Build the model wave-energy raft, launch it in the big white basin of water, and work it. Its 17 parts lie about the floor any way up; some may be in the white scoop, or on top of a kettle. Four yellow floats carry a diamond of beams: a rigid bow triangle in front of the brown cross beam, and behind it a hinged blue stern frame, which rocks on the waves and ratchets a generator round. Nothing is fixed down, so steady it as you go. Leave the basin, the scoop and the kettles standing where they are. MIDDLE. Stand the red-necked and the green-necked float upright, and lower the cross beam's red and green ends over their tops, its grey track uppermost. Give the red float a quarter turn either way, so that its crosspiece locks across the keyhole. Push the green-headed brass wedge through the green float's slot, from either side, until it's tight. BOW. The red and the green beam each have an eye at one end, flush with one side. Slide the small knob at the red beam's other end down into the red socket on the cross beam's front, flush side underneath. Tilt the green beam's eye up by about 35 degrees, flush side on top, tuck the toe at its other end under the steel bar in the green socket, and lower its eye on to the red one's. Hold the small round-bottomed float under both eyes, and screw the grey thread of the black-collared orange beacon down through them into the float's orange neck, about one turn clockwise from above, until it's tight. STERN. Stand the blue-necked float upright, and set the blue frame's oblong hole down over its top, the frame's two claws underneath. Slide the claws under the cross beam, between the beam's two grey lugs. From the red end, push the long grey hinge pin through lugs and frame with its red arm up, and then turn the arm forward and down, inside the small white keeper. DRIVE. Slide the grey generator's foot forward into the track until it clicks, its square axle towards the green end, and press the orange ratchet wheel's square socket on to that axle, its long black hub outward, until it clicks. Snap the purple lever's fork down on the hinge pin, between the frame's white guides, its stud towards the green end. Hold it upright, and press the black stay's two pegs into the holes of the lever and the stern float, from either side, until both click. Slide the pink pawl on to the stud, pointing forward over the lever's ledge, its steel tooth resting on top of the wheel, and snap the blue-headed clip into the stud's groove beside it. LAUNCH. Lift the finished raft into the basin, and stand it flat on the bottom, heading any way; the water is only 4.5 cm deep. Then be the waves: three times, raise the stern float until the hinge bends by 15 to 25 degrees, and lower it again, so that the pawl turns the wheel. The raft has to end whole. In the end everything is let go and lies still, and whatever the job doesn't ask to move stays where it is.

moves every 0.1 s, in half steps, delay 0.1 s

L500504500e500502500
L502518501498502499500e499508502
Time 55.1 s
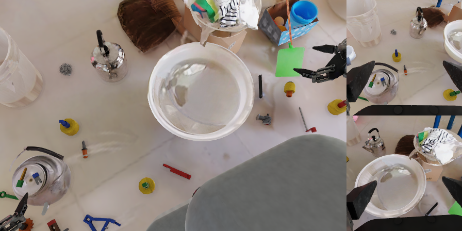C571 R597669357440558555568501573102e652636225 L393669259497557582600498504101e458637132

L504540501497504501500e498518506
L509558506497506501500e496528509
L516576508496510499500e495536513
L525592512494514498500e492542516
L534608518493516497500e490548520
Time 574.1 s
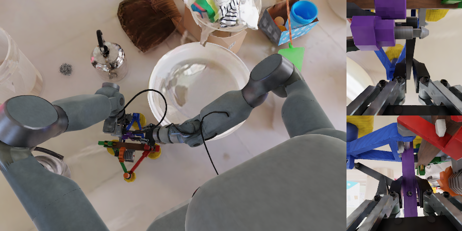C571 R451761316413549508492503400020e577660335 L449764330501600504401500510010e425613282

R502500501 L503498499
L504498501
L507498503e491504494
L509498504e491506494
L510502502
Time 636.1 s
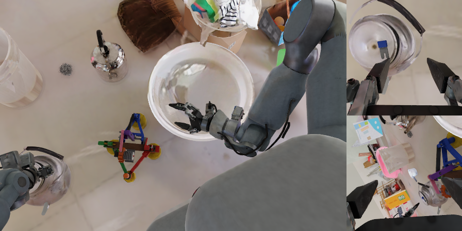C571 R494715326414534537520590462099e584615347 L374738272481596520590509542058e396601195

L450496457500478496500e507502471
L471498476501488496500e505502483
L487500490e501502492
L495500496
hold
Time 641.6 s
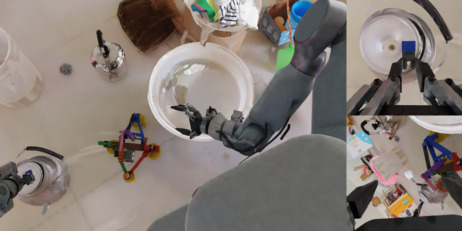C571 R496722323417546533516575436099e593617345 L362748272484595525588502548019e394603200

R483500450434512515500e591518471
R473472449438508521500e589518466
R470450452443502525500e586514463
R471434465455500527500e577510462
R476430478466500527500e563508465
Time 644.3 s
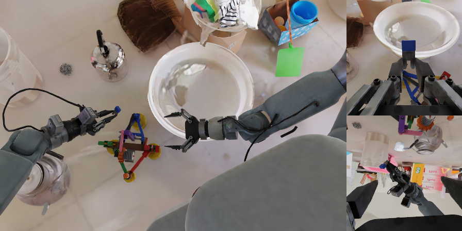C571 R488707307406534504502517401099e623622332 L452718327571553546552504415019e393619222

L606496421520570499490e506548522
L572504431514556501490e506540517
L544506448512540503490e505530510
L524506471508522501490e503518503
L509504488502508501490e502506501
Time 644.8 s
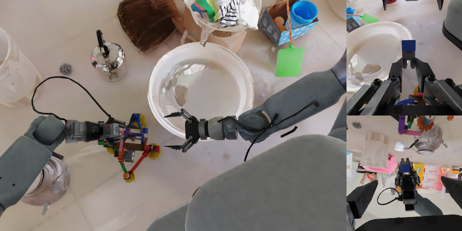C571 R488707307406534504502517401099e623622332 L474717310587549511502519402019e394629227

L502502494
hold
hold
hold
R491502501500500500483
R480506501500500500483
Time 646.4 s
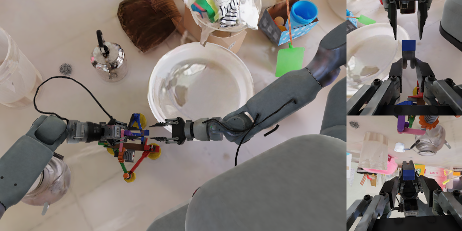C571 R476712307406535504502517402038e610628339 L475718309587549510501519402019e394630227

R485504500
R487504501
R489504500
R490504503
R489504502
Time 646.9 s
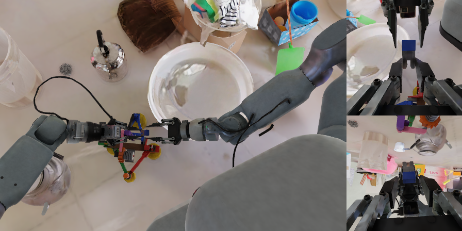C571 R473712307406535504502517401038e607629340 L475718309587549510501519402019e394630227

R489504500
R494504500501500498462
R497502501501500498462
R498498499500500500473
R498498499499500502481
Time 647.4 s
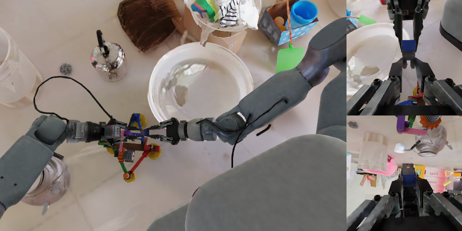C571 R472713307407536504502517402020e605630341 L474718309587549510501519402019e394630227

R498498499499498502481
R498498499500498500481
hold
hold
hold
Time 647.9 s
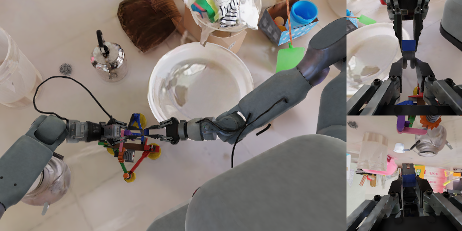C571 R472713307407536504502517401020e605630341 L474717310587549510501519402019e394630227

hold
L501502498500500500514
L501500498500500500511
L500500500500500500509
hold
hold
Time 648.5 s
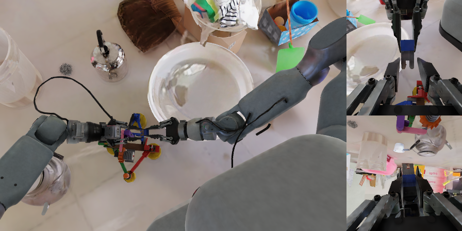C571 R472713307407536504503517402020e605630341 L475718309586549510500519402028e394630227

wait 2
L489494500
L479488498
L474486501
L476486501
L481488499
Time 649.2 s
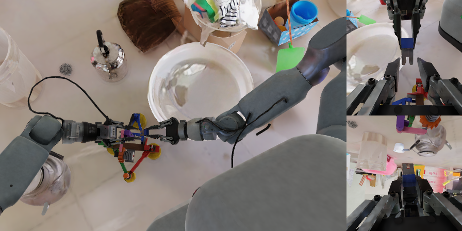C571 R472713307407536504503517402020e605630341 L471716309587549510500518402028e394629226

L481490499e500508485
L483490500e500512485
L487494501
L487496499500500500514
L488496497500500500514
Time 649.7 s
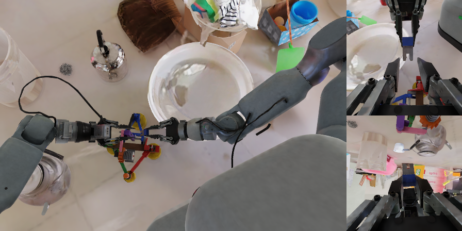C571 R472713307407536504503517402020e605630341 L467713308587549509500519402032e394629223

L487496499500498500510
L489494500
L489494500
L489494500e502510490
L489494500e502512490
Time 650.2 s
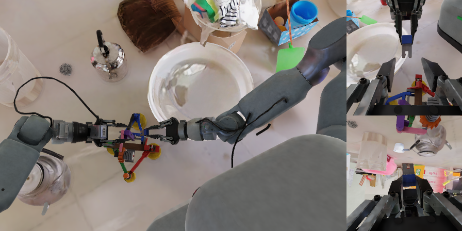C571 R472713307407536504503517402020e605630341 L465712308587549510501519402041e394629222

L493498502
L494498500500500500518
L492498499500500500518
L490496498500500500512
L490494498
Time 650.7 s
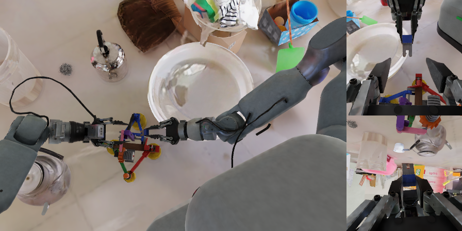C571 R472713307407536504503517402020e605630341 L463711308587549510501519402057e394630220

L489494500
L491494501
L493496502e500508494
L497498501e500508494
hold
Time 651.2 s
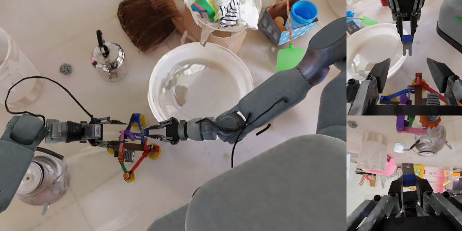C571 R472713307407536504503517402020e605630341 L462710308587549510501519402058e394631220

hold
hold
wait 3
L510504502500500500484
L520510504500500500484
L528512500501502498489
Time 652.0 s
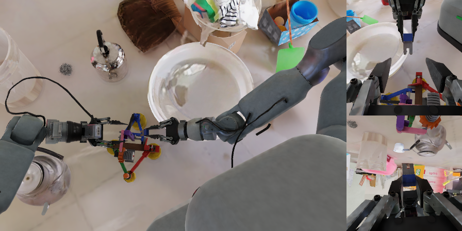C571 R472713307407536504503517402020e605630341 L463711308586549511501519402046e394631220

L526510499
L522510498499502497489
L522508500499502497489
L522508500500502500492
L519508501
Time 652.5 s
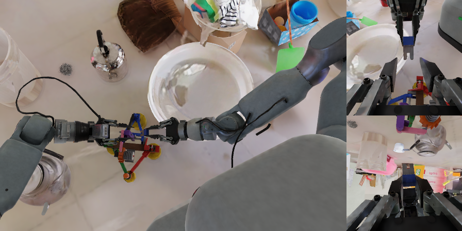C571 R472713307407536504503517402020e605630341 L467714309587548510501519402034e394633221

L518506498e504518500
L516508498e505520498
L513502499
L513502501
L513504501
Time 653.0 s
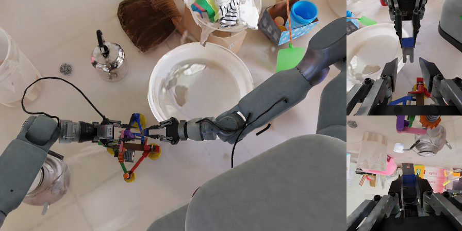C571 R472713307407536504503517402020e605630341 L470715309587549510500519402034e395635221

L513504501
L513504501
L513504499
L513506499
L513506499e504516500
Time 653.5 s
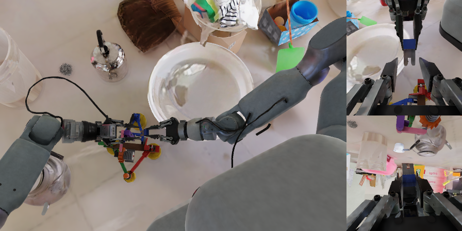C571 R472713307407536504503517402020e605630341 L472716309587548510500519402034e395636222

L513506499e504518500
L513504499
L513504499
L513504501
L511502500499502497466
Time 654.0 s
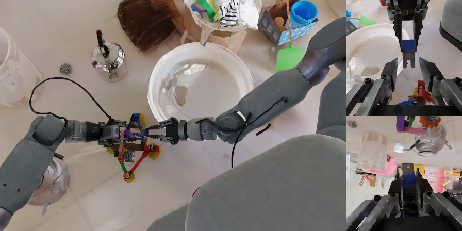C571 R472713307407536504503517402020e605630341 L474717309587549510500519402034e396638222

L507500498499502497466
L503500499500500500478
L502500501500500500482
L502498501500500500482
L503498499501500498482
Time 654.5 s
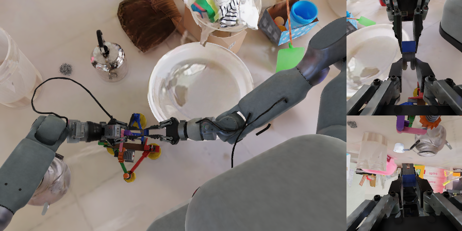C571 R472713307407536504503517402020e605630341 L475717309587548509500519402019e396639222

L503500499
L502500501
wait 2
R499498502500500500514
R499498502500500500509
R500500500500500500508
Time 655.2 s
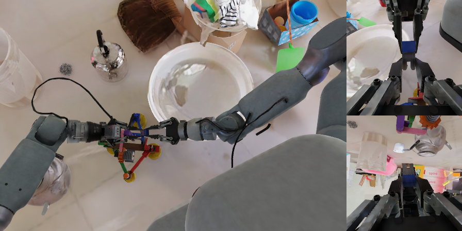C571 R472713307407536503503517402027e605630341 L475717309588547509500519402019e396639222

hold
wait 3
R499498502499500513500
R499496502499496523500
R503508503501496526500
R504510506501496526500
